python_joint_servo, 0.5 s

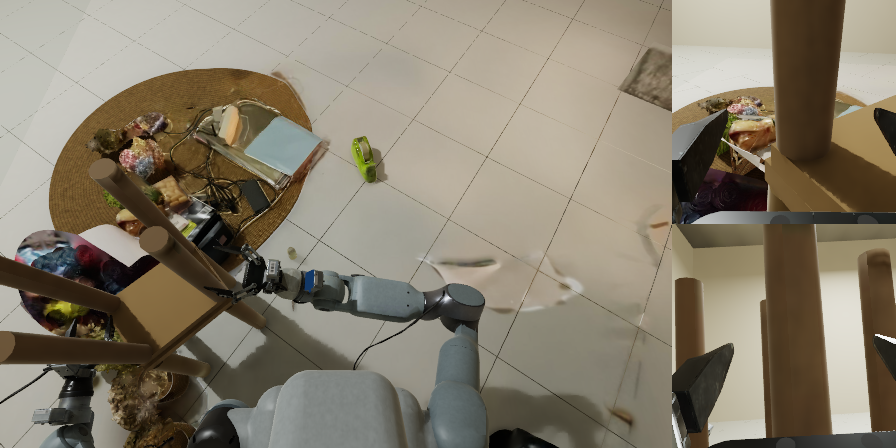R joints -8 72 -49 108 60 23 -4, 322 283 739, 5 85 52, 100 -6 -1, 91. L joints 125 -66 -97 -101 -64 -3 43, 241 650 534, 99 11 -4, 11 -99 4, 92. Camera 100 0 1458, 41 1 -91, 1 -100 -1
right.servo_j([-0.133, 1.251, -0.849, 1.888, 1.042, 0.404, -0.064])
right.gripper.move(0.091)
left.servo_j([2.189, -1.155, -1.693, -1.764, -1.116, -0.053, 0.750])
left.gripper.move(0.092)

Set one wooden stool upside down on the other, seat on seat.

right.servo_j([-0.135, 1.208, -0.838, 1.928, 1.060, 0.404, -0.073])
left.servo_j([2.204, -1.159, -1.720, -1.711, -1.132, -0.063, 0.803])
left.gripper.move(0.091)
